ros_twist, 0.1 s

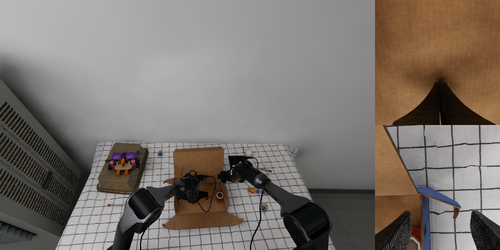R 347 -160 109, 30 5 -95, 6 -100 -3, 58. L 269 17 15, 2 -9 -100, 6 -99 9, 0. Camera -67 48 936, 69 1 -73, 1 -100 0

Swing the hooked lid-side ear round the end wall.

right_twist: {linear: {x: 0.020, y: 0.021, z: 0.000}, angular: {x: 0.03, y: -0.21, z: 0.65}}
right_gripper: {position: 0.059}
left_twist: {linear: {x: 0.000, y: 0.000, z: 0.000}, angular: {x: 0.00, y: 0.00, z: 0.00}}
left_gripper: {position: 0.000}
